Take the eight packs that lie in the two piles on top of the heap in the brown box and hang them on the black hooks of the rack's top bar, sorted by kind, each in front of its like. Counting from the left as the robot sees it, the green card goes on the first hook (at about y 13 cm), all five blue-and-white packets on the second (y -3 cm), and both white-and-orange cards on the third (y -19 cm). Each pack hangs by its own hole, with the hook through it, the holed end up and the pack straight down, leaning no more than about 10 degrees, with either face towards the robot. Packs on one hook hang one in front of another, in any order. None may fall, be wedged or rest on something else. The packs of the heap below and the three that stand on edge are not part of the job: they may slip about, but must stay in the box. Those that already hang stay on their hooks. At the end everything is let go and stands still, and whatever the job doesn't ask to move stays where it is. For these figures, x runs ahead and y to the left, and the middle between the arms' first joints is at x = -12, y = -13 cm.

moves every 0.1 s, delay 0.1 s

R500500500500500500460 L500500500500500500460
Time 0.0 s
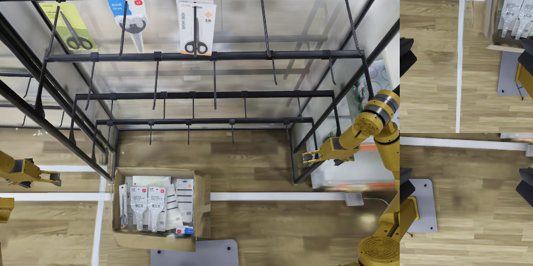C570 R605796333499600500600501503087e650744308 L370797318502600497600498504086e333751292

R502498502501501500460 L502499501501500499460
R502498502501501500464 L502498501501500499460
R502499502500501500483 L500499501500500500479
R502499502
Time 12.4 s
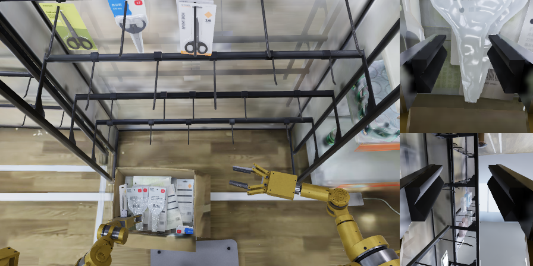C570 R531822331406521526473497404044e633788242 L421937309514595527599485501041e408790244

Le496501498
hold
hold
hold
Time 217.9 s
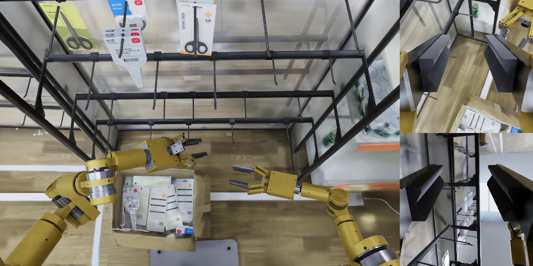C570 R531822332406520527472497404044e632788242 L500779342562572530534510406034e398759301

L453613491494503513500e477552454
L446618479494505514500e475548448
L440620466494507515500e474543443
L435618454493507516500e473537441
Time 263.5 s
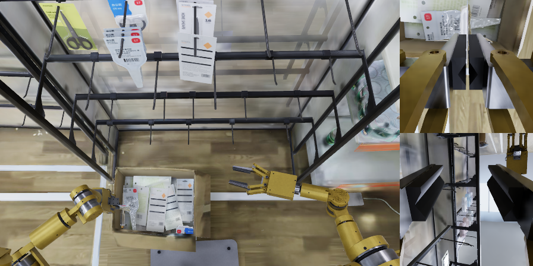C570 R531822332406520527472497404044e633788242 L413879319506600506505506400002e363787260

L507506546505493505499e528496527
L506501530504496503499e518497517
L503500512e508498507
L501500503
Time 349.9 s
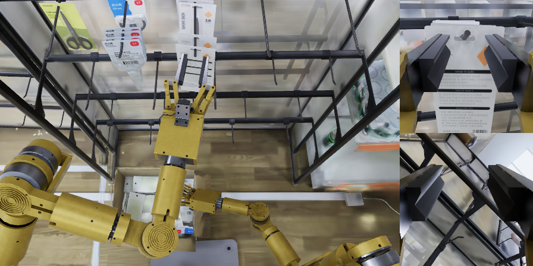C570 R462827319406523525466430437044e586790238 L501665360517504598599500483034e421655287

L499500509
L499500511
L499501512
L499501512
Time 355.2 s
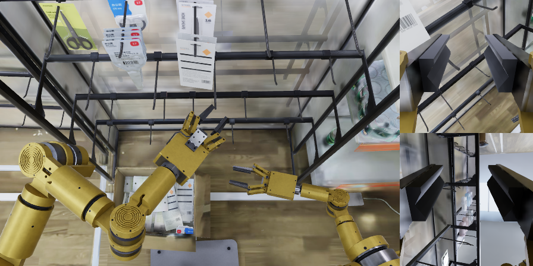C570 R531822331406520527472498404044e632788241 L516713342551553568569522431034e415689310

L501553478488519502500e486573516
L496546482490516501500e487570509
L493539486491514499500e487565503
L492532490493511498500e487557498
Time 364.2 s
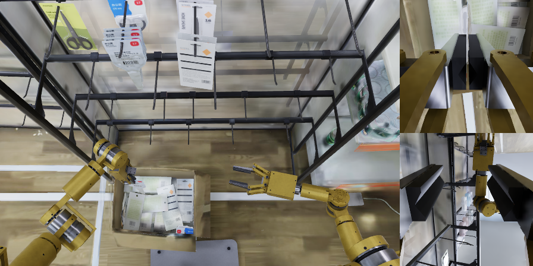C570 R531822331406520527472498404044e632788241 L427882341510599491488492401002e389775289

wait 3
L500501500500499499499
L500502499
L499503499
L499503500
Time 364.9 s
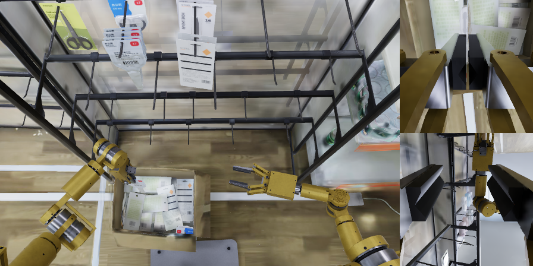C570 R531822331406520527472498404044e632788241 L427882341511599491488493401002e389775289

hold
L500502500
L500503499
L500503499
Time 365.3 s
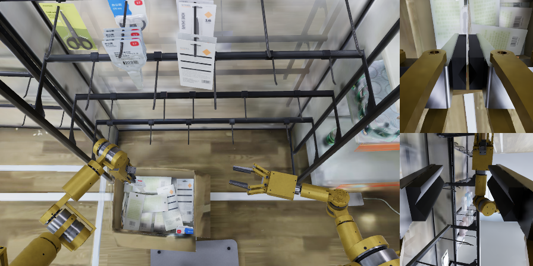C570 R531822331406520527472498404044e632788241 L427883341510599492488493401002e389775289

L500502499
L500502499
L500502499
L500503499
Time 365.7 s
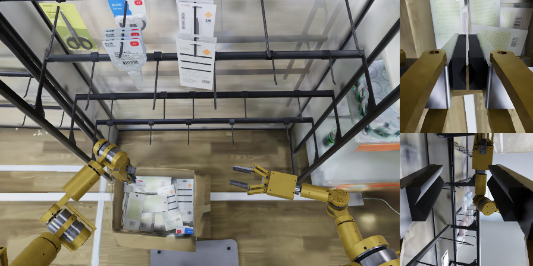C570 R531822331406520527472498404044e632788241 L427884341511599492489493401002e390775289

L500503500
L500503500
L500503500
L500502500
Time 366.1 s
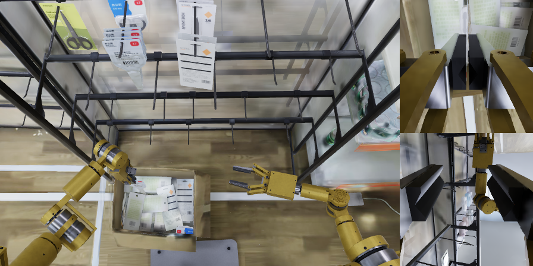C570 R531822331406520527472498404044e632788241 L427885341511599491489493401002e390775289

L500500500
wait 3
L500500499
L500500498
L500501498
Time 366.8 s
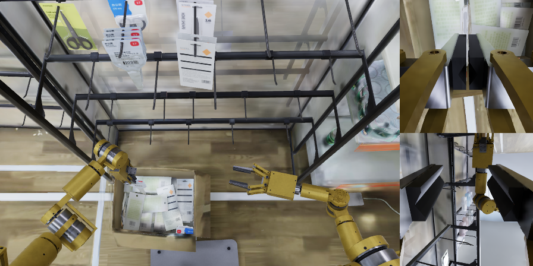C570 R531822331406520527472498404044e632788241 L427885341511599491488493401002e390775289

L500501497
L500500500
L500500500
hold
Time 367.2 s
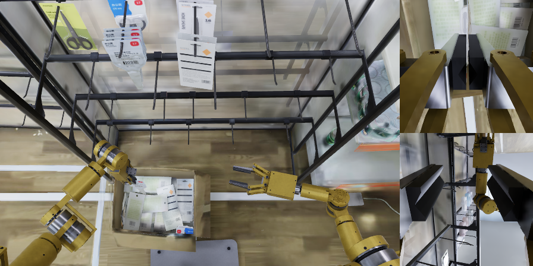C570 R531822331406520527472498404044e632788241 L427885340511599491488493401002e390775288

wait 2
L499499499
L499498499
L499499498
L499499498
L499500497
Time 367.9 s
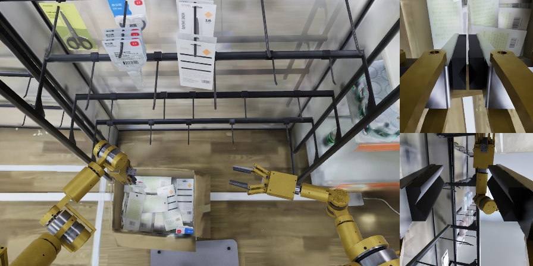C570 R531822331406520527472498404044e632788241 L427884339511599491488492401002e389775288

L499500498
L499500498
L499500498
L499500498
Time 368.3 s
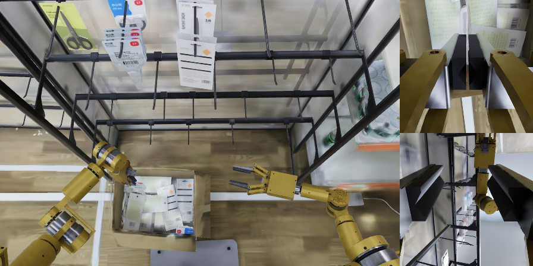C570 R531822331406520527472498404044e632788241 L427884339511599491488492401002e388776287

L499500498
L499501497
L499501498
hold
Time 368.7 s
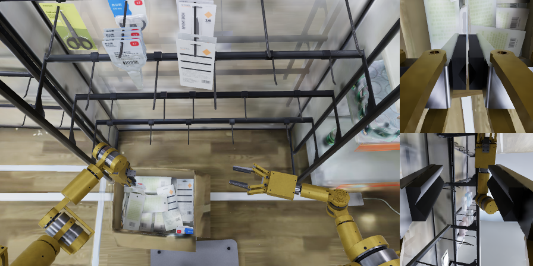C570 R531822331406520527472498404044e632788241 L427885338511599491488493401002e388777286

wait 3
L499500500
L499501501501501500499
L499501502
L500501502
L500501502
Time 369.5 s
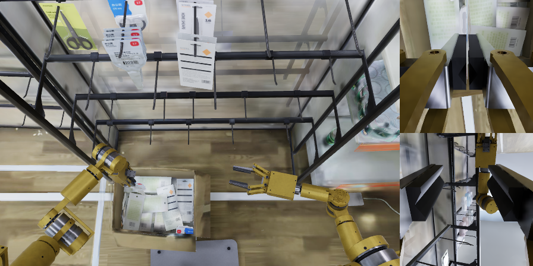C570 R531822331406520527472498404044e632788241 L426885338511599492488493401002e387777286

hold
L499501501
L499502501
L499503500
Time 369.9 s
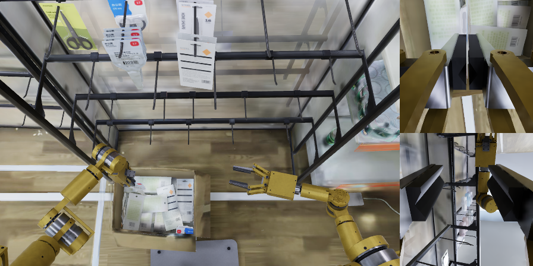C570 R531822331406520527472498404044e632788241 L426886338511599492488493401002e388777286

L499503500
L499502500
L500502500
L500502500
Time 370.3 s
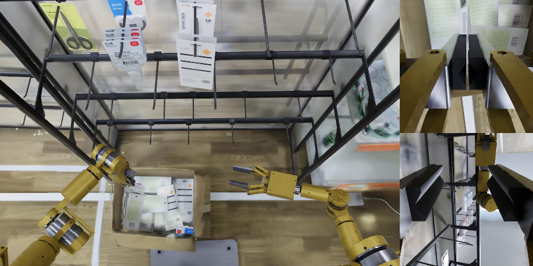C570 R531822331406520527472498404044e632788241 L426887338511599492488493401002e388777286

L499502500
L499502501
L499502501
L499502500
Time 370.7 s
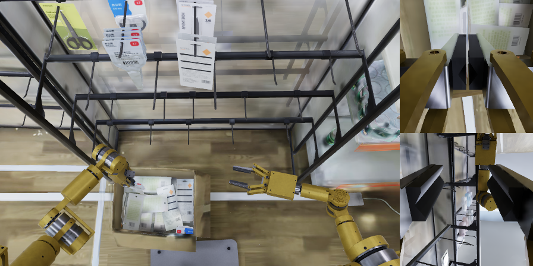C570 R531822331406520527472498404044e632788241 L425888339511599492488493401002e388777286

L500502500
L500502500
L499502500
hold
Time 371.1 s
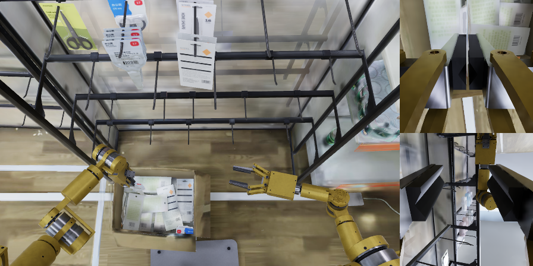C570 R531822331406520527472498404044e632788241 L425889339511599492488493401002e388776287

hold
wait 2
L500501498499500501499
L500501495
L501501493
